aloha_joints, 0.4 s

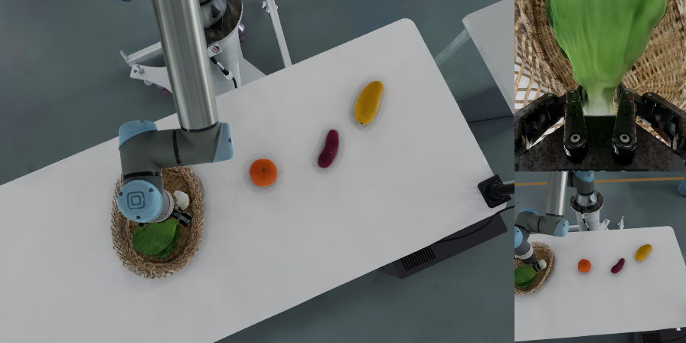R joints 101 -115 -105 -49 90 39, 593 -17 38, 0 0 -100, -46 -89 0, 41. Camera 633 205 1073, -15 -1 -99, -6 100 0
[1.767, -2.015, -1.841, -0.857, 1.576, 0.678, 0.46]

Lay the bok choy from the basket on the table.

[1.791, -1.903, -1.787, -1.021, 1.576, 0.703, 0.01]
